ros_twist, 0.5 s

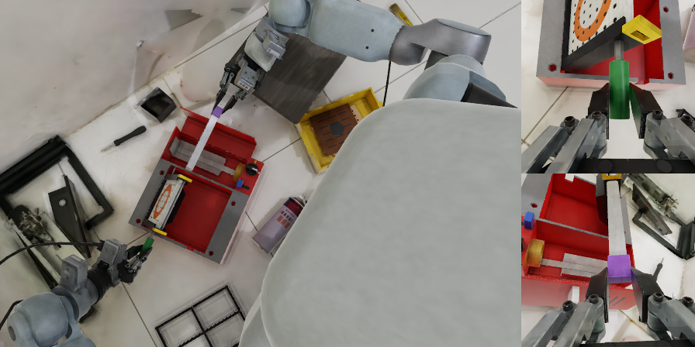R 396 -218 213, 19 79 -58, 88 13 46, 22. L 359 163 184, -9 -59 -80, -96 -16 23, 19. Camera 113 39 1200, 11 -17 -98, -85 -53 0

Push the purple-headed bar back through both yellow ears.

right_twist: {linear: {x: -0.005, y: 0.029, z: 0.000}, angular: {x: 0.00, y: 0.00, z: 0.00}}
right_gripper: {position: 0.000}
left_twist: {linear: {x: 0.000, y: 0.000, z: 0.000}, angular: {x: 0.00, y: 0.00, z: 0.00}}
left_gripper: {position: 0.000}
